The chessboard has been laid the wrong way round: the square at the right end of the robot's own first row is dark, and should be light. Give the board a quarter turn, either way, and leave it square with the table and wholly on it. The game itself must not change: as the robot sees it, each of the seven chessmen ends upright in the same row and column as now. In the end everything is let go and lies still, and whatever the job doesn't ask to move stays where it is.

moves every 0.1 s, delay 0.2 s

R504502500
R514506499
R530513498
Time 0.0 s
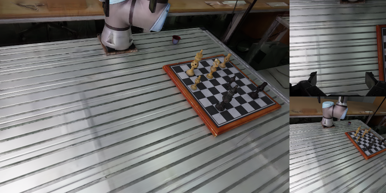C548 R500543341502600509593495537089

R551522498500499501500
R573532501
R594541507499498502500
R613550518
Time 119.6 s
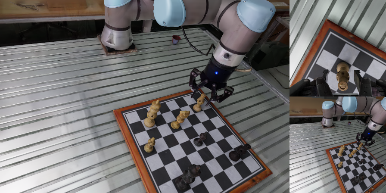C548 R568611351500600500582500443052

R501475499
R500474499
R500474499
R500474499
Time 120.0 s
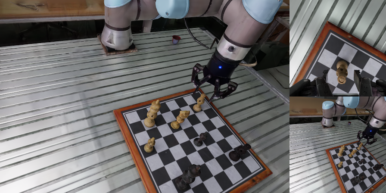C548 R568605351500600500582500443052

R500474499
R500474499500500500538
R500474499500500500538
R500480499500500500538
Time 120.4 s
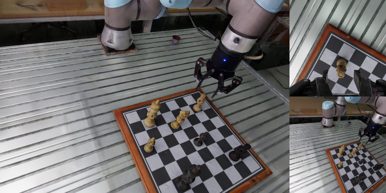C548 R568599351500600500582500443052

R500485499500500500538
R500491499500500500524
R500495499500500500509
R500497499
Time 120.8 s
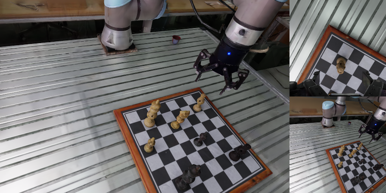C548 R568595351500600501582500443085

R500498499
R500498499
hold
R499495494
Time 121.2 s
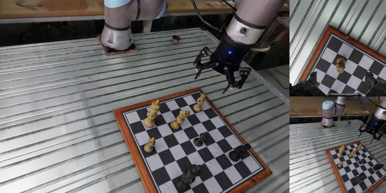C548 R568594350500600501582500443089

R496484478
R491467454
R483448430
R473431411
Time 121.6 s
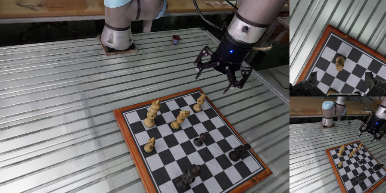C548 R568592348500600500582500443089

R463418400
R468434421
R461432424
R458433431
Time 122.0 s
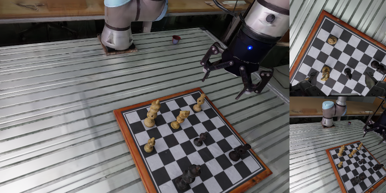C548 R563577329500600500582500443089

R457436437
R463447450
R473464466
R484480480
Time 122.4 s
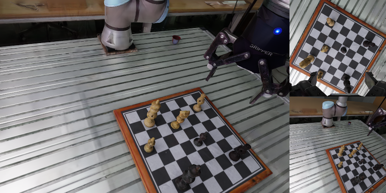C548 R553560312500600500582500443089

R491491490
R496497495
R498500498
hold
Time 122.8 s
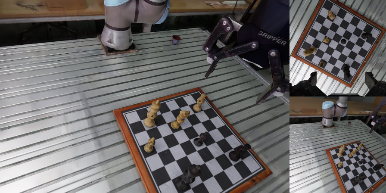C548 R548553306500600500582500443089

hold
hold
hold
hold
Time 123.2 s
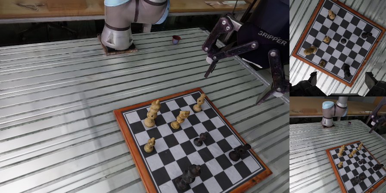C548 R548553305500600500582500443089

hold
hold
hold
hold
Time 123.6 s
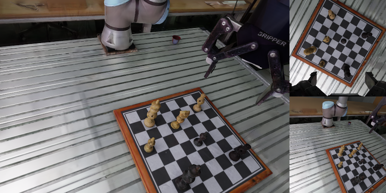C548 R548553305500600501582500443089

hold
hold
hold
hold
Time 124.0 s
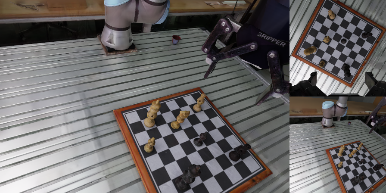C548 R548553305500600501582500443089

hold
hold
hold
hold
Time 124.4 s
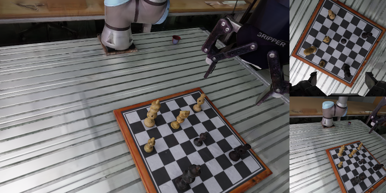C548 R548553305500600501582500443089

done
